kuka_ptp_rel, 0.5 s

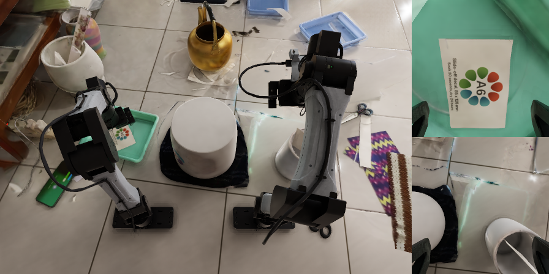R joints -13 78 97 -84 -5 -12, 275 -246 306, 44 0 -90, 1 -100 1, 98. L joints 21 103 68 -47 -1 -7, 324 331 53, 13 8 -99, 48 -88 -1, 98. Camera -129 -26 864, 46 2 -89, 0 -100 -2

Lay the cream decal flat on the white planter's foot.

L: PTP_REL {A1 0.54, A2 0.86, A3 -2.08, A4 3.07, A5 0.08, A6 0.55}
